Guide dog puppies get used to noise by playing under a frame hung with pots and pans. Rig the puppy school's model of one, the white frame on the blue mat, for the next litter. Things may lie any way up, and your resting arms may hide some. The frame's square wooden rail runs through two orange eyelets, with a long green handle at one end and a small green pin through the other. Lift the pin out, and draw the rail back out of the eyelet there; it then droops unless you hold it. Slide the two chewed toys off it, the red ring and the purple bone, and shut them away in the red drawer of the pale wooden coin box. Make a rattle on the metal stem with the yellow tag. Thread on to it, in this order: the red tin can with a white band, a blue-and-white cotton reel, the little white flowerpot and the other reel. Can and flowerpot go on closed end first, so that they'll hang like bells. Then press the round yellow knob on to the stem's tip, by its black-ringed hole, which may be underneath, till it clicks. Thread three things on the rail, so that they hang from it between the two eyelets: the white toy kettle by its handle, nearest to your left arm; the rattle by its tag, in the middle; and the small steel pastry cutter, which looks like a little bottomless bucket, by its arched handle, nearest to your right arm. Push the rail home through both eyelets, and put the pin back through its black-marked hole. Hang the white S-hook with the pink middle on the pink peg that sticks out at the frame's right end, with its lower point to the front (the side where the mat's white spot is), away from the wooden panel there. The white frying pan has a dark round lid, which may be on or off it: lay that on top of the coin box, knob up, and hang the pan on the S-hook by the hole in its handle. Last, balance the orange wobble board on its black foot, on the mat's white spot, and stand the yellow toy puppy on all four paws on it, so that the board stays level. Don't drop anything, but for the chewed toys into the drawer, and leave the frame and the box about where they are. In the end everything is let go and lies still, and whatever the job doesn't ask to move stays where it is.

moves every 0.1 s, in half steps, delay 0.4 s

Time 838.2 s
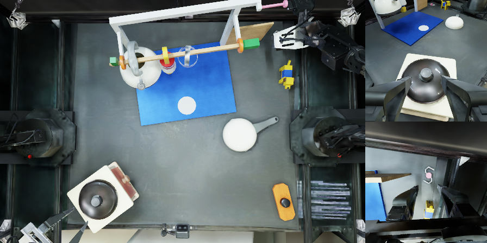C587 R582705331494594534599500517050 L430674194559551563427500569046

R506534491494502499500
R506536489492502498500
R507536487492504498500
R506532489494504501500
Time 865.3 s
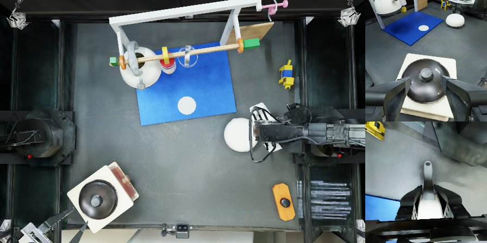C587 R567711260528595515541503409030 L430674194559551563427500569046

R502470566531466488490
R504468566532466486490
R502468564532466486490
R501466562532468486490
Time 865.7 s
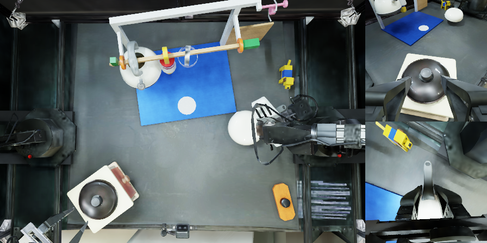C587 R569705270530589534555513417030 L430674194559551563427500569046

R499466561532468484490
R495464558532468484490
R495464558532468484490
R494464556532468483490
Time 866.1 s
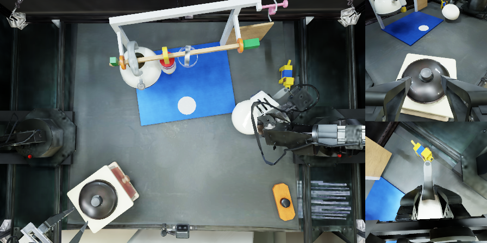C587 R569700281528579555570522432030 L430674194559551563427500569046

R492462554531468480490
R491462551531470480490
R492462547533472481490
R492462545533472479490
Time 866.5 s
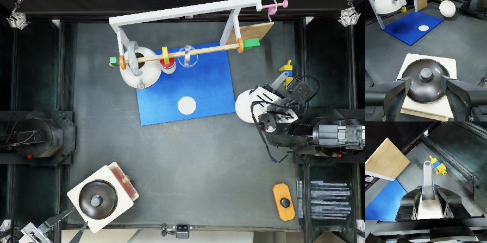C587 R568694292523565573583527451030 L430674194559551563427500569046

R491460543533472479490
R489460541533472479490
R490462539531474478490
R488462534532474476490
